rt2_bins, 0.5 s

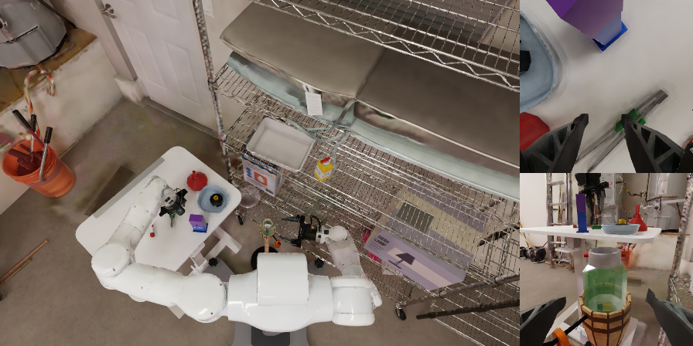R 358 -47 -61, 19 98 -12, 98 -19 0, 87. L 412 421 55, 12 -3 -99, -72 69 -11, 40. Camera -100 42 1297, 49 1 -87, 1 -100 -1

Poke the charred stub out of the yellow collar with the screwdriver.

0 128 128 128 128 128 128 0 107 162 125 153 111 93 142
